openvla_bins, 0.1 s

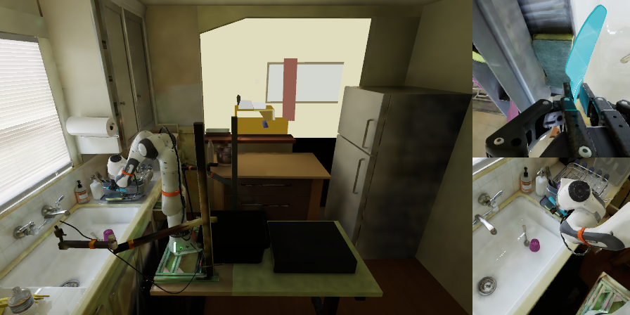R -872 224 1713, -35 64 68, -21 65 -73, 12. Camera 1177, 0 -93 -37

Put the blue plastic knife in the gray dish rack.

129 120 135 130 123 124 0
